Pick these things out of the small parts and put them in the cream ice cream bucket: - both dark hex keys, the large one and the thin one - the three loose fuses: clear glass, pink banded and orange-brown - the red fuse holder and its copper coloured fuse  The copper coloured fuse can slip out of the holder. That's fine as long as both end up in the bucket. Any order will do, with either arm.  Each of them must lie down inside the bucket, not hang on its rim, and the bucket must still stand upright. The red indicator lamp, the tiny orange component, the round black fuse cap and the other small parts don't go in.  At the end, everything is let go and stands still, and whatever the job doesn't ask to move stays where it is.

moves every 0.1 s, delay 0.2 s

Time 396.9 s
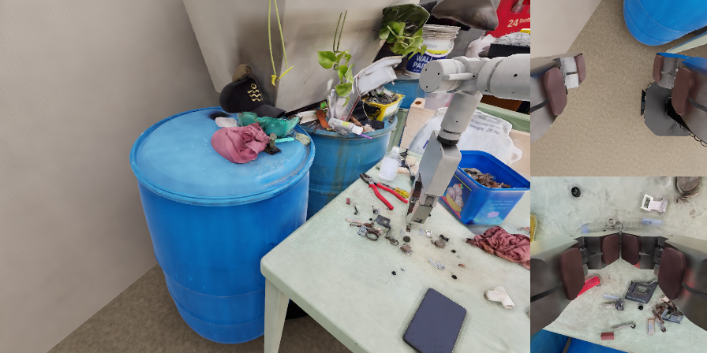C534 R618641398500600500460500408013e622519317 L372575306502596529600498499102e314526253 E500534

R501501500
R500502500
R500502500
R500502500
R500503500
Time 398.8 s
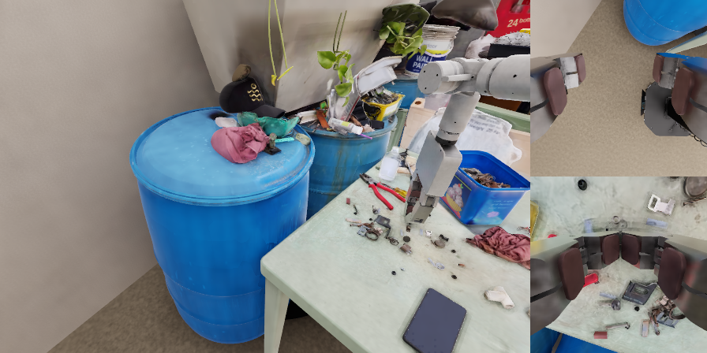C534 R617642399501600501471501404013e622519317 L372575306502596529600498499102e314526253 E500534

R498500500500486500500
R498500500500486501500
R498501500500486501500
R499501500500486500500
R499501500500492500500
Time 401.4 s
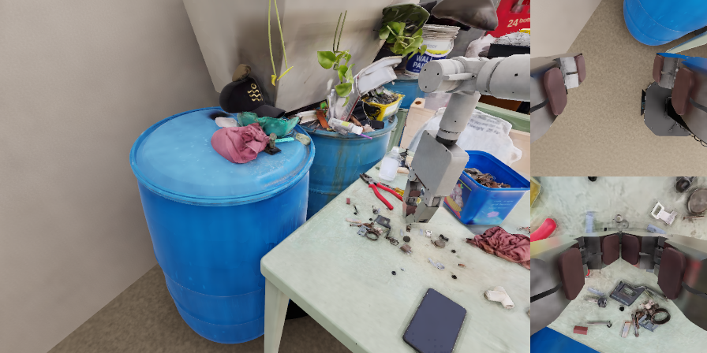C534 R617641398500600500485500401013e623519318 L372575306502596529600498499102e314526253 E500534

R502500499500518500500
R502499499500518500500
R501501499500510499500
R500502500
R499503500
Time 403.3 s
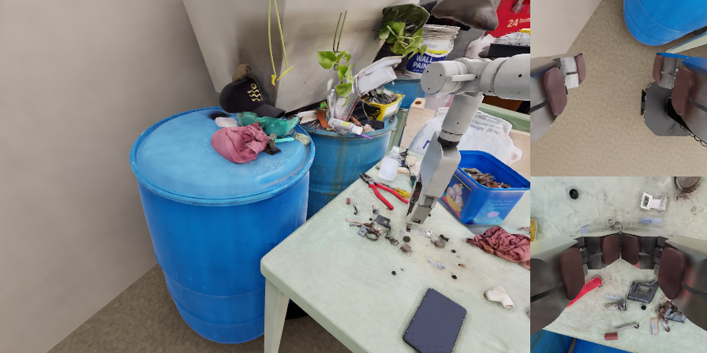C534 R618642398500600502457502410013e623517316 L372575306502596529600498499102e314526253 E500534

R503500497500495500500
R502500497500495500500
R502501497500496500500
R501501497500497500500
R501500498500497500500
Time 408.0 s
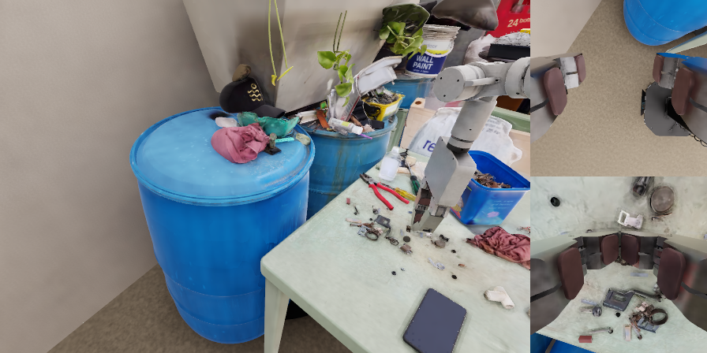C534 R618642389501600502468502405013e630510310 L372575306502596529600498499102e314526253 E500534

R500500498
R499500497
R499500497
R499501498
R499501498
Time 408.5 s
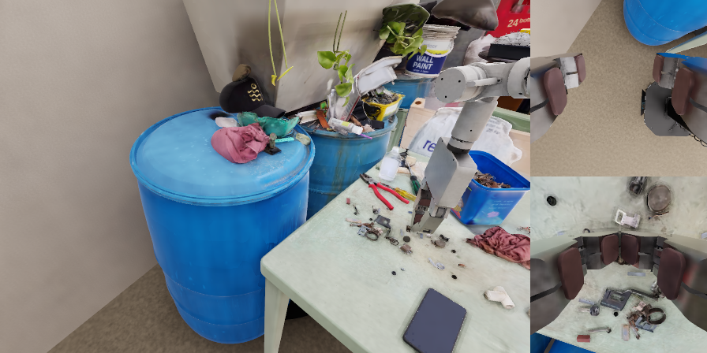C534 R618642389501600502468502405013e631509309 L372575306502596529600498499102e314526253 E500534

R499500497
R499500497
R499501498
hold
hold
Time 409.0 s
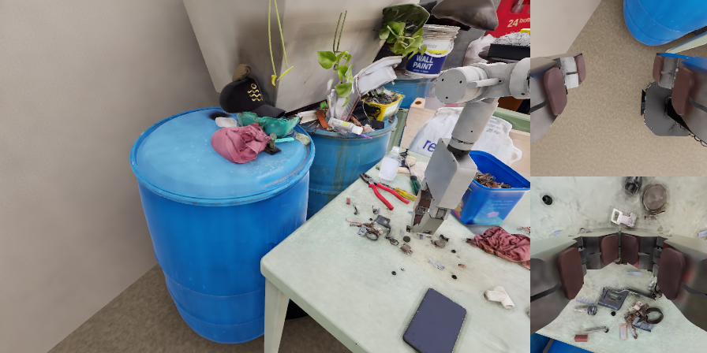C534 R617642388501600502468502405013e631509308 L372575306502596529600498499102e314526253 E500534

hold
hold
R500500500
hold
R500499500
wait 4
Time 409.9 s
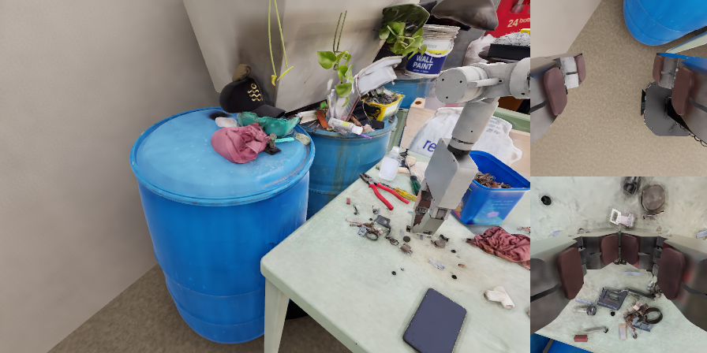C534 R617642387501600502468502405013e630509308 L372575306502596529600498499102e314526253 E500534

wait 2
R500498500
R500496500
R499496500497500493500
R499498501495500485500
R496501502497499490500
R496503500
hold
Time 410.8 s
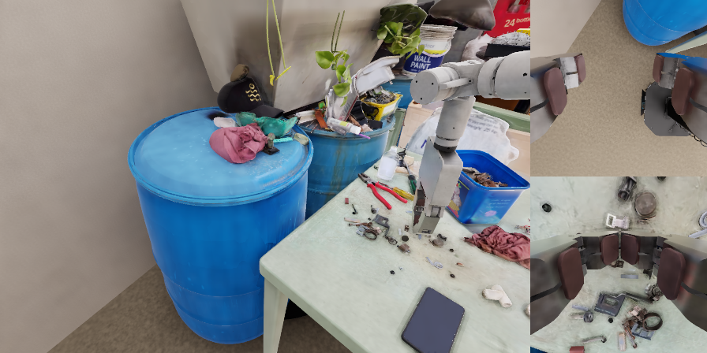C534 R616641387511599497468501405013e621510312 L372575306502596529600498499102e314526253 E500534

R500501500
R500502501
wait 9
R500501497
R499501496
R498500496
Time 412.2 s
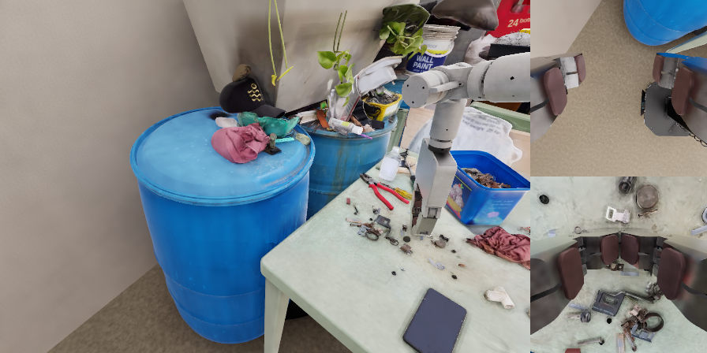C534 R617642386513599496468500405013e619511313 L372575306502596529600498499102e314526253 E500534

R499500497
R499501497
R499500497500499500500
R499500497
R499500497500499500500
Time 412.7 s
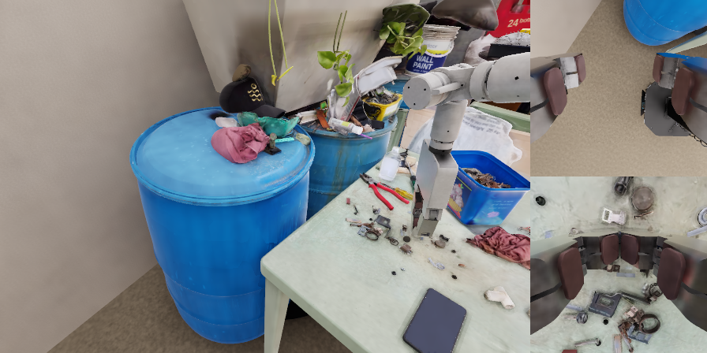C534 R616642385513599496468501405013e620510312 L372575306502596529600498499102e314526253 E500534

R499500498
R499501498500499500500
hold
R500500499
R499500498500499500500
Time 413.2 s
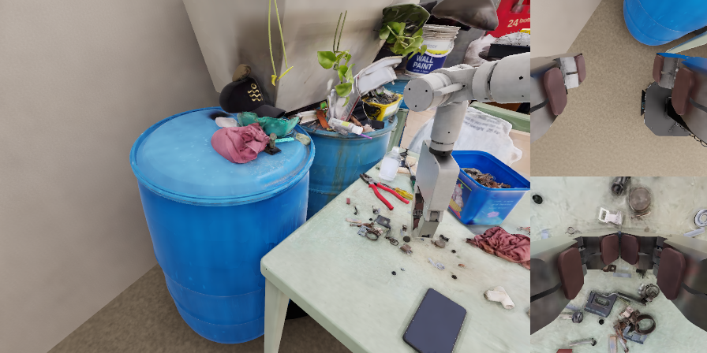C534 R616642384514599497470501405013e620509312 L372575306502596529600498499102e314526253 E500534

R499500497
R499500497
R499500498
R499501498500499500500
R499501498
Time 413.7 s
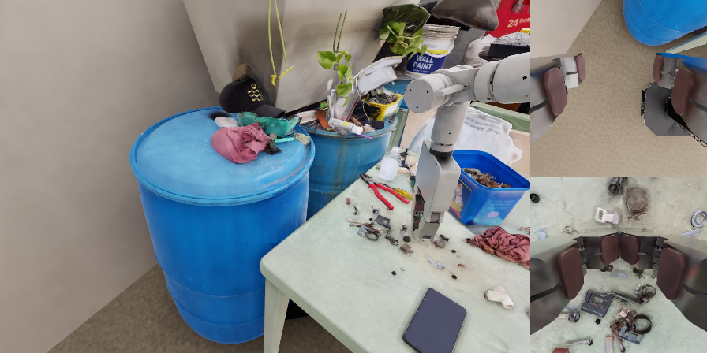C534 R616642383514599497471501404013e621508311 L372575306502596529600498499102e314526253 E500534

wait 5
R500500500
hold
R500499500
R500498501
hold
hold
hold
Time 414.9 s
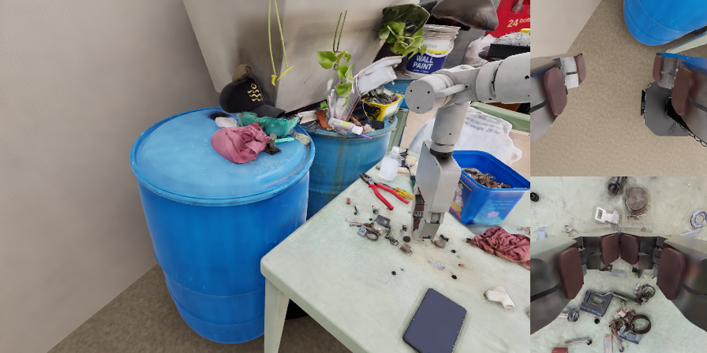C534 R616642383514599497472501404013e622507310 L372575306502596529600498499102e314526253 E500534

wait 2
R500498500
R500496500
R500494502502500508528
R500493504505500515528
R503493505503501510540
R503495504501501503534
R500498503500500501516
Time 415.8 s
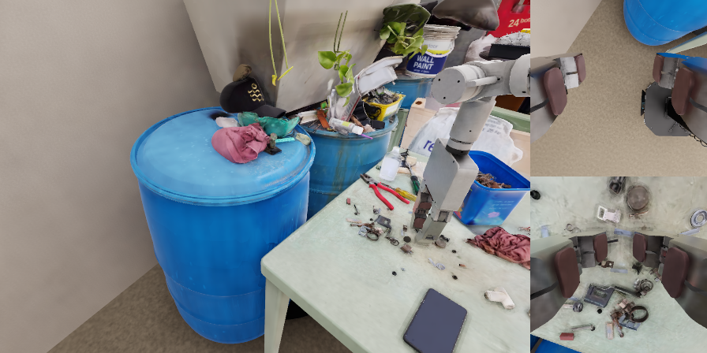C534 R617639383502600500472501404050e630506306 L372575306502596529600498499102e314526253 E500534

hold
hold
hold
hold
hold
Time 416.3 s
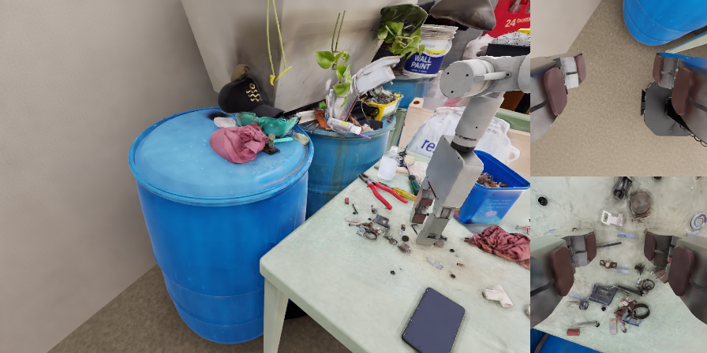C534 R616638384500600501472501404075e632507306 L372575306502596529600498499102e314526253 E500534

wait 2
R500500504500502499475
R500500507501504499475
R500501508501504500500
R500500506
R500501506500502500478
R499501506500503500480
R500501505
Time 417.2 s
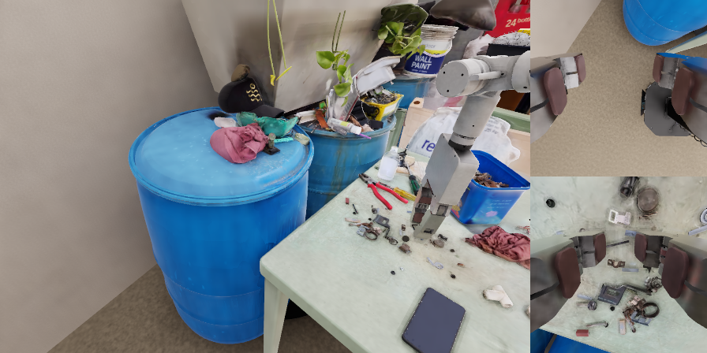C534 R617638387501600502467502406038e630508308 L372575306502596529600498499102e314526253 E500534

R500501505500502500500
R500501504
R500501504500502500500
R500501502
R500502501500501500483
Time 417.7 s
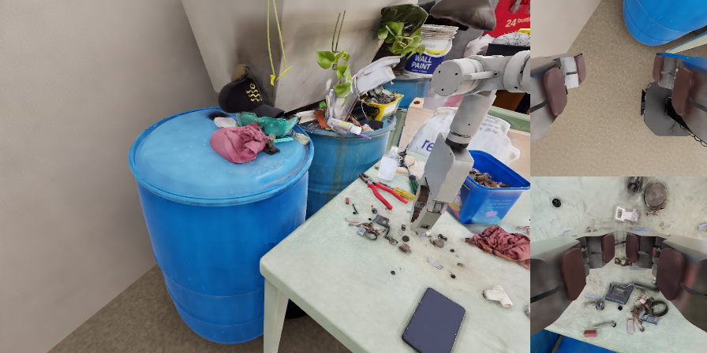C534 R617639390501600502464502407028e629509310 L372575306502596529600498499102e314526253 E500534

R500503500500500500483
R500503500
hold
R500502500
R500502500
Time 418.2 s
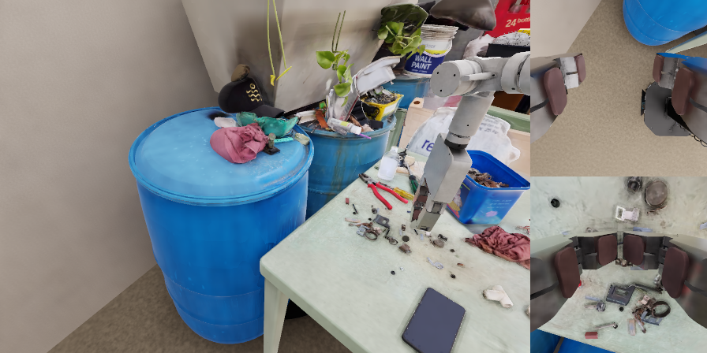C534 R617639390501600502463502407012e628510310 L372575306502596529600498499102e314526253 E500534

R500502500
R500503500
R500503500
R500502500
R500502500
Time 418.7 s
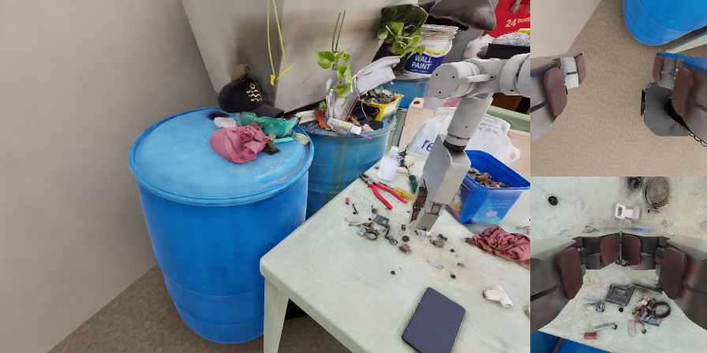C534 R616640390501600502463502407012e628510310 L372575306502596529600498499102e314526253 E500534

R500502500
R500503500
R500502500
hold
hold
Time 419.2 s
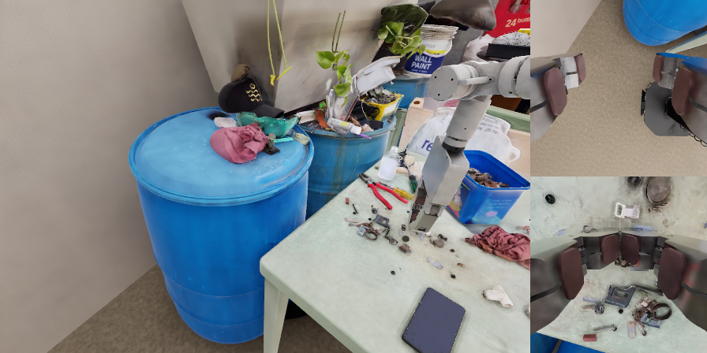C534 R616641390501600502463502407013e628511311 L372575306502596529600498499102e314526253 E500534

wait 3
R499501497499501500500
R498501495499502500500
R498501496
R498500496
R498500496500501500500
R498500496
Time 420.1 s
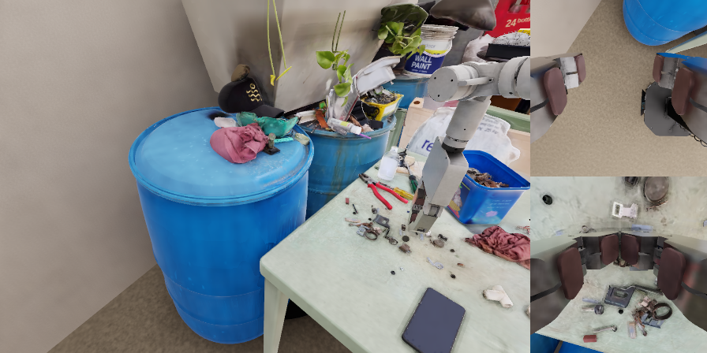C534 R615642389501600502462502408012e628510310 L372575306502596529600498499102e314526253 E500534

R498500496
R498501497
R499500497
R499500497
R499501497
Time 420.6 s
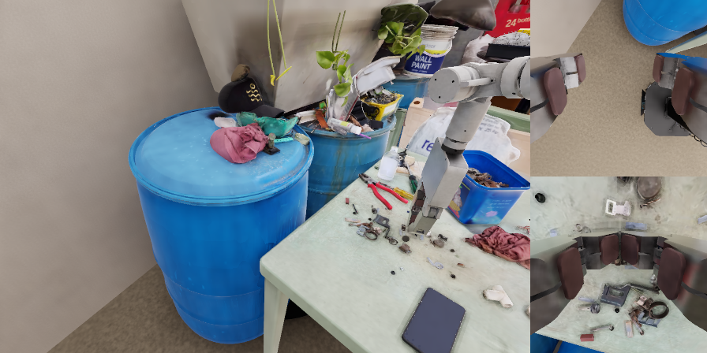C534 R614642388501600502461502408012e629509309 L372575306502596529600498499102e314526253 E500534

R499500498
R499500497
R500501498
R500501498
R499500498
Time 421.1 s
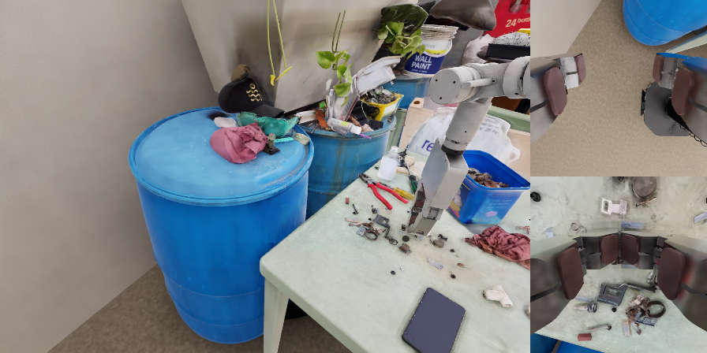C534 R614642387501600502461502408012e629508308 L372575306502596529600498499102e314526253 E500534

R499500498
R499501497
R499501497
R500500497500499500500
R500500498
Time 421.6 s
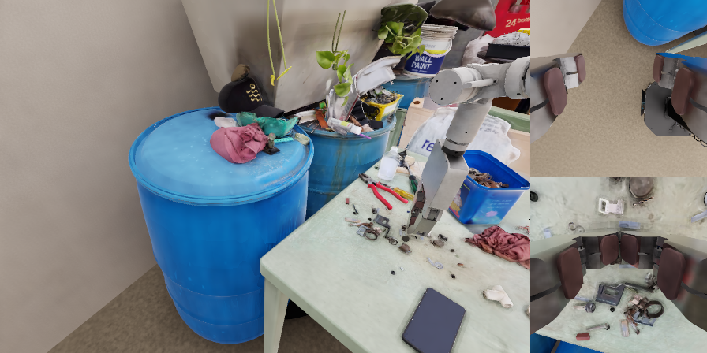C534 R613642386501600502461502408012e629507308 L372575306502596529600498499102e314526253 E500534

hold
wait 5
R500499500
R500498500
hold
hold
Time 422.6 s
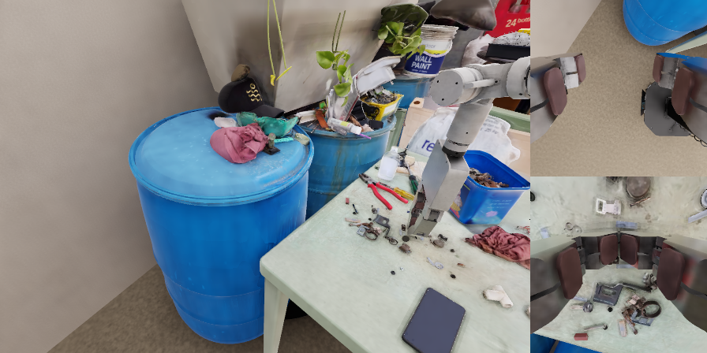C534 R613642385500600502461502408012e630507307 L372575306502596529600498499102e314526253 E500534

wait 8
R500501499500494500500
R499501496500487500500
R498501495500487500500
R498501494500488500500
R498500494500490500500
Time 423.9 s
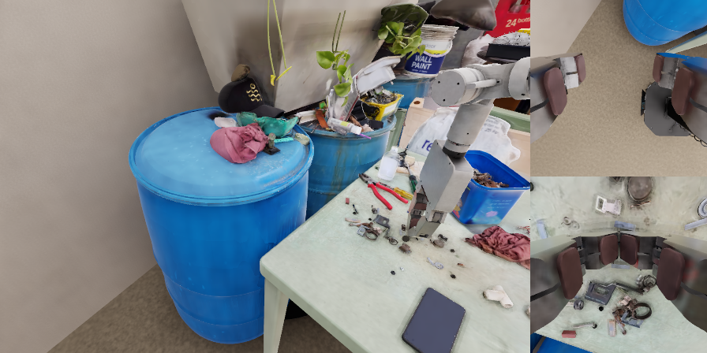C534 R613642384500600501473502404012e631507307 L372575306502596529600498499102e314526253 E500534

R498500493500491500500
R497501493500493500500
R498500492500495501500
R499500491
R499501491
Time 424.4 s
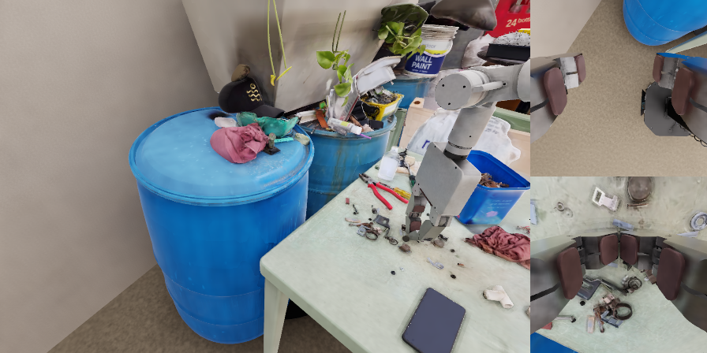C534 R611642381500600502490502401012e633505305 L372575306502596529600498499102e314526253 E500534

R499501492500503499500
R500500492500506499500
R500500495500504500500
R500500495500505500500
R499501494500508500500
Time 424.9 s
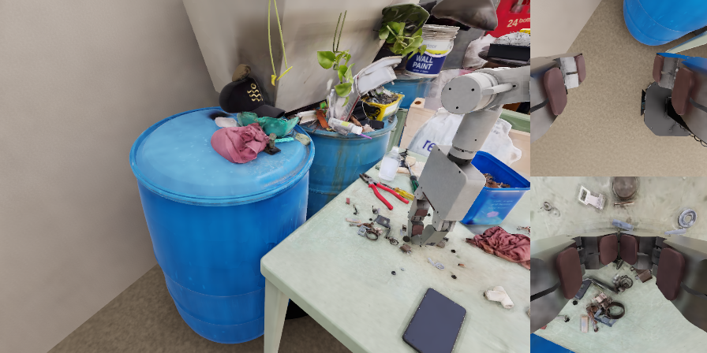C534 R611642377500600502486502401012e635503302 L372575306502596529600498499102e314526253 E500534

R499500494500507500500
R500500495500507500500
R500500495500508500500
R500500496500507500500
R499501496500506500500
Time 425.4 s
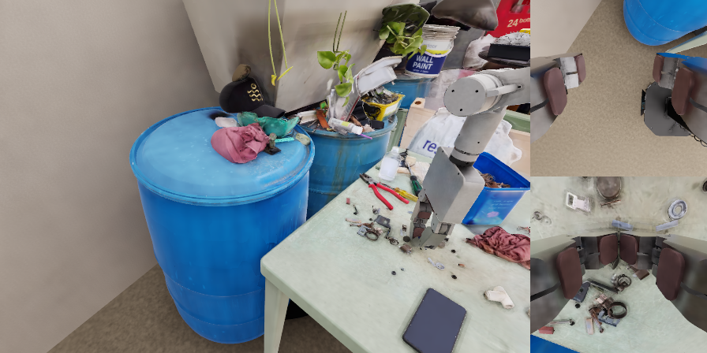C534 R610642375500600502474502404012e634501300 L372575306502596529600498499102e314526253 E500534

R499501496500504500500
R500500496
R499500497500502500500
R499500497
R500500497
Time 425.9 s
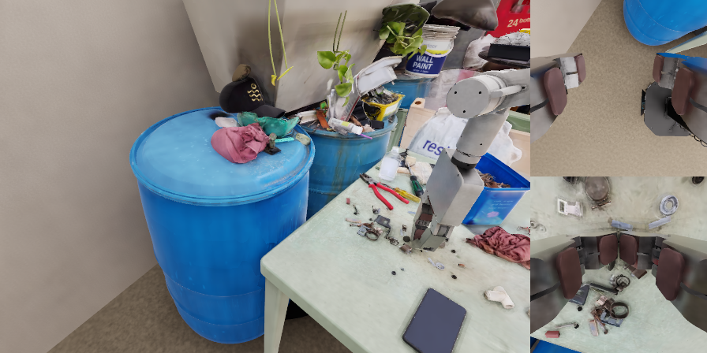C534 R610642373500600503466502406012e634500299 L372575306502596529600498499102e314526253 E500534

R500501498499502500500
hold
R500500499
R499500497
R499501497500502500500
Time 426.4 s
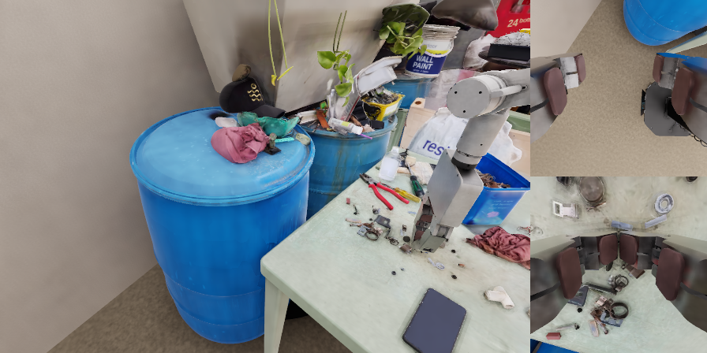C534 R610642372500600502464502407012e634499299 L372575306502596529600498499102e314526253 E500534

R499501498
R499500498
R499500497500502500500
R499500497
R499501498
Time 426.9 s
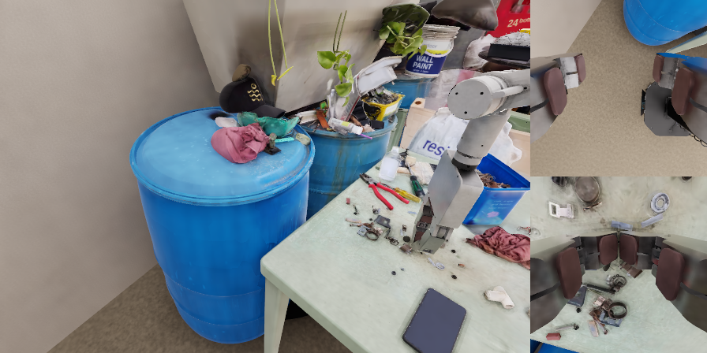C534 R609642371500600502462502407012e634499298 L372575306502596529600498499102e314526253 E500534

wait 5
R500500500
R500499500
R500498500
hold
hold
hold
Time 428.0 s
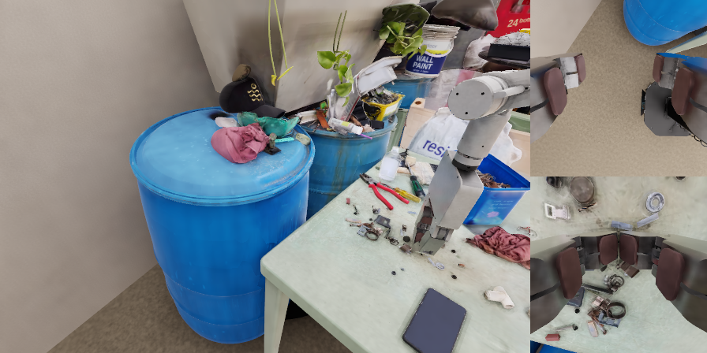C534 R609642370500600502461501408012e634498298 L372575306502596529600498499102e314526253 E500534

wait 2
R500498500
R500496500
R503496498500496500500
R505498496500492500500
R506498496500492500500
R504499497500495500500
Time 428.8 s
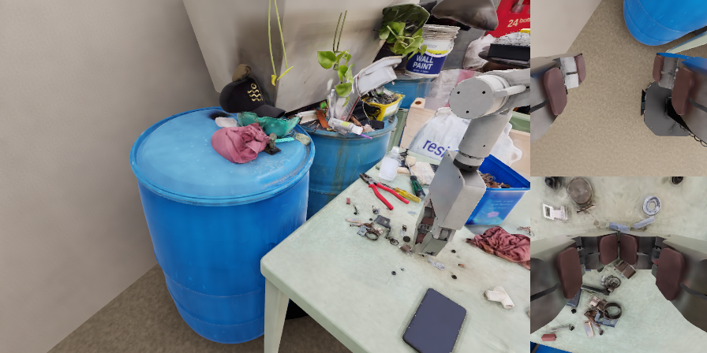C534 R610641368500600501465500407012e634498297 L372575306502596529600498499102e314526253 E500534

R503500497500495500500
R504500497500494500500
R504500497500494500500
R504500497500495500500
R503500497500496500500
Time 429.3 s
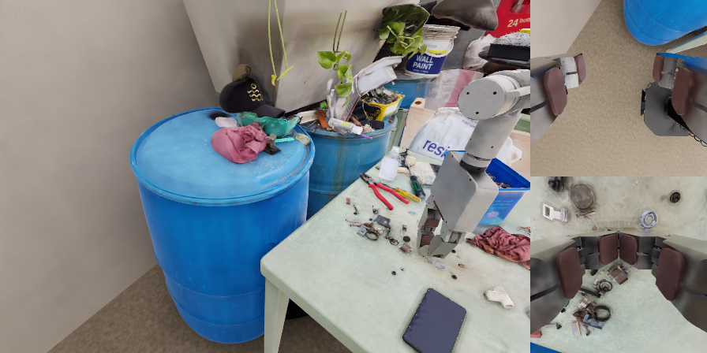C534 R612641366500600500475500403012e637498296 L372575306502596529600498499102e314526253 E500534

R502500498
R502500498500497500500
R502500498500496500500
R502500499500497500500
R502500499500497500500
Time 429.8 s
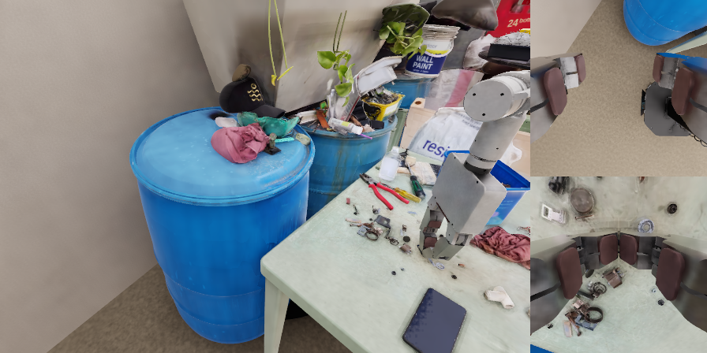C534 R613641365500600500482500402012e639498294 L372575306502596529600498499102e314526253 E500534

R502500498500497500500
R502500498500497500500
R502500499
R502500499500498500500
R502500498500497500500
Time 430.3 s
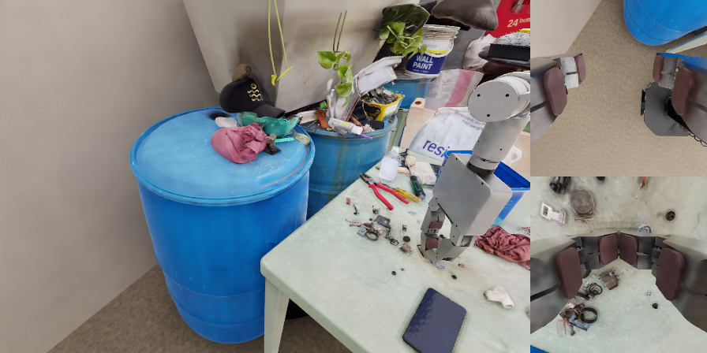C534 R614641364500600500487500401012e641498294 L372575306502596529600498499102e314526253 E500534

hold
R500501500
R500502500
R500502500
R500502500
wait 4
R501500500501499500500
R502500500
R503501498
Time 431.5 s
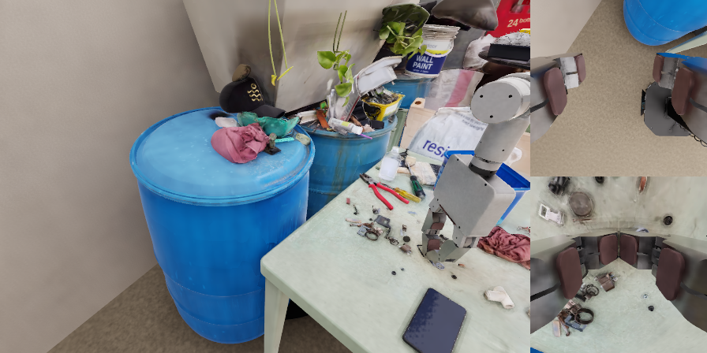C534 R615641363500600500491500400012e642499293 L372575306502596529600498499102e314526253 E500534

R503501499
hold
R501501501
R501502501
R500502500
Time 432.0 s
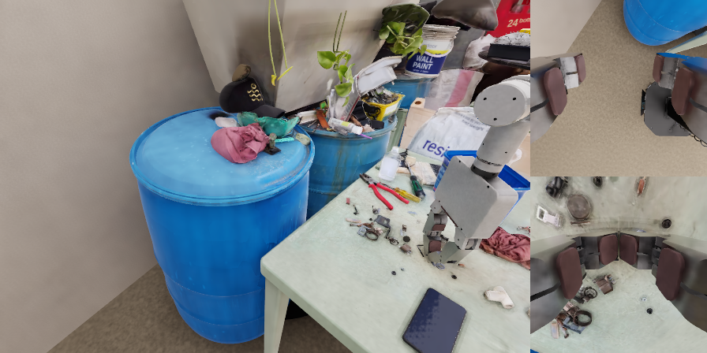C534 R616642363500600501491501400012e642499293 L372575306502596529600498499102e314526253 E500534

hold
R500502500
hold
hold
hold
hold
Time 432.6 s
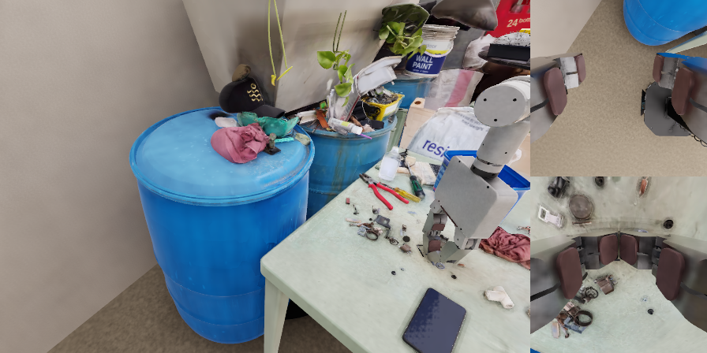C534 R616642363500600501491501400012e643499293 L372575306502596529600498499102e314526253 E500534

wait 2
R501501503500500501500
R501501505
R501501503
R501500503
R502500504
R502500504
R501500503
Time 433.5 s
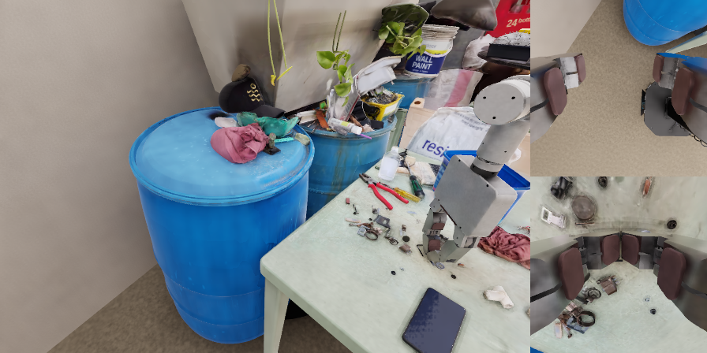C534 R616642365499600501491501400012e643500293 L372575306502596529600498499102e314526253 E500534

R501500502
R502500502
R503500502
R502500502
R502500502
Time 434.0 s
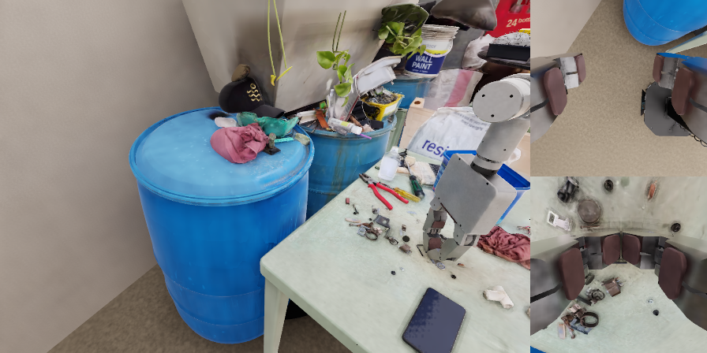C534 R617642366499600501491501400012e643500294 L372575306502596529600498499102e314526253 E500534

R502500502
R501501502
R502501501
R502500501
R502500501
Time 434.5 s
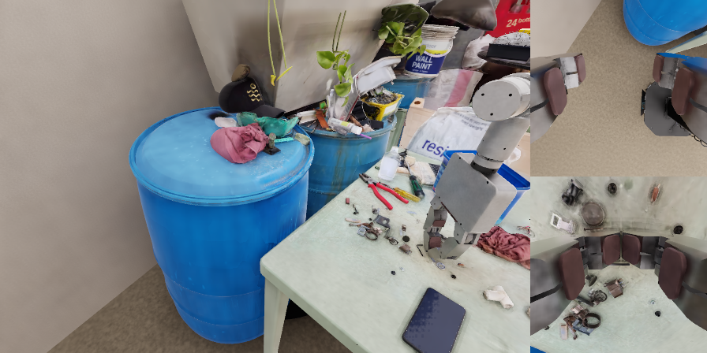C534 R617642367499600501491501400012e643501294 L372575306502596529600498499102e314526253 E500534

R503500501
R503500502
R502500502
R502501501
hold
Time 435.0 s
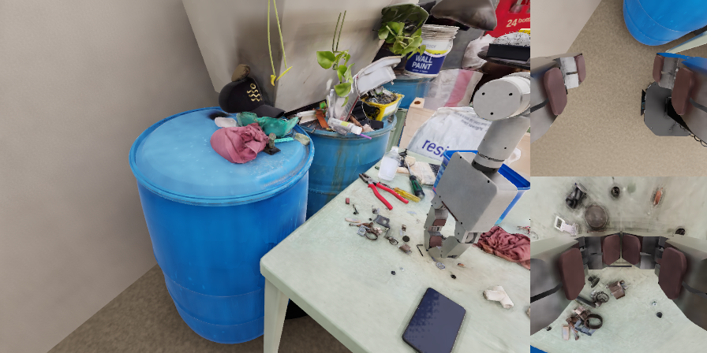C534 R618642368499600501491501400012e643501295 L372575306502596529600498499102e314526253 E500534

hold
hold
hold
hold
hold
R500499500
R500498500
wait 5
R500498500
R500496500
R495497501500503499500
R491498502500506499500
R490499502500505500500
R491499502500505500500
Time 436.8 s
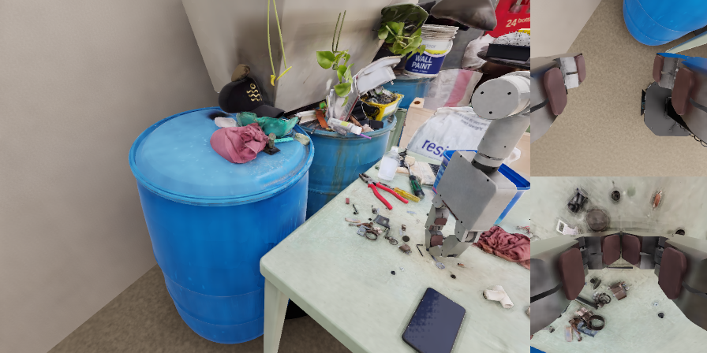C534 R618641368500600501488501401012e642501295 L372575306502596529600498499102e314526253 E500534

R493499501500505500500
R494500501500504500500
R494500501500503500500
R494500501500503500500
R495500501500503500500
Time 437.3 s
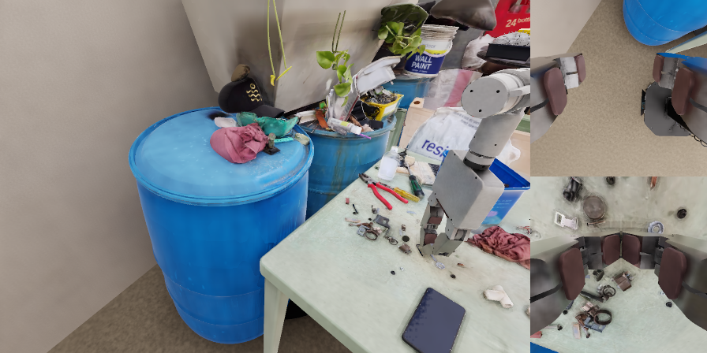C534 R615641369500600501480501402012e639500296 L372575306502596529600498499102e314526253 E500534

R495500501500503500500
R496500501500503500500
R496500501
R497500501500502500500
R497500501
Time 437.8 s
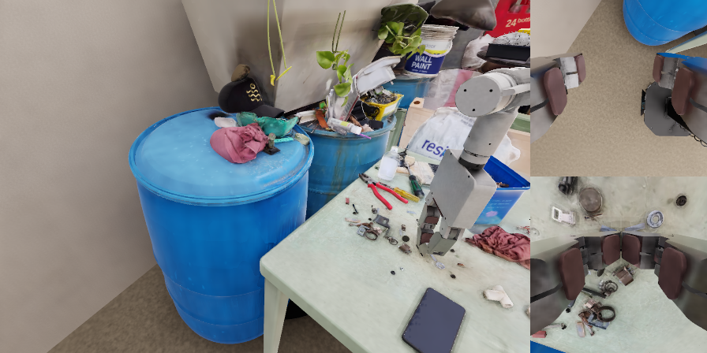C534 R612640369500600501475501403012e637499297 L372575306502596529600498499102e314526253 E500534

R497500501500502500500
R497500500
R497500500500502500500
R498500501
R498500501500501500500
